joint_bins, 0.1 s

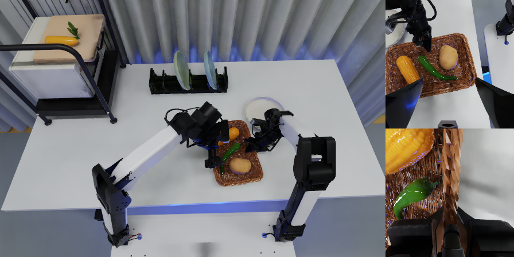R joints 1 109 73 -57 -29 -8, 322 -212 33, -8 49 -87, 12 -86 -49, 9. L joints -50 106 107 -64 19 38, 242 -73 213, 1 -53 -85, -100 4 -4, 82. Camera -102 19 947, 51 1 -86, -2 -100 -2

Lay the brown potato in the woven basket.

128 128 128 128 128 128 0 128 128 128 128 128 128 237
